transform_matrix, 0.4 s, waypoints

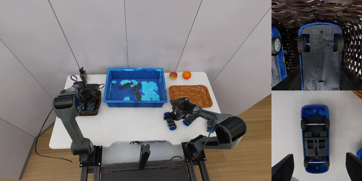R 185 -229 93, 12 3 -99, 21 -98 0, 70. L 343 338 64, 4 -2 -100, -2 -100 2, 49. Camera -192 35 1018, 55 -2 -84, -4 -100 0
right matrix: 0.969 0.215 0.121 0.185 0.213 -0.977 0.029 -0.229 0.125 -0.002 -0.992 0.093; gripper: 0.070
left matrix: 0.999 -0.021 0.043 0.343 -0.020 -1.000 -0.018 0.338 0.043 0.017 -0.999 0.064; gripper: 0.049

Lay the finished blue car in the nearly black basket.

right matrix: 0.969 0.215 0.121 0.185 0.213 -0.977 0.028 -0.229 0.124 -0.002 -0.992 0.092; gripper: 0.071
left matrix: 0.999 -0.022 0.046 0.343 -0.021 -1.000 -0.018 0.338 0.046 0.017 -0.999 0.063; gripper: 0.061
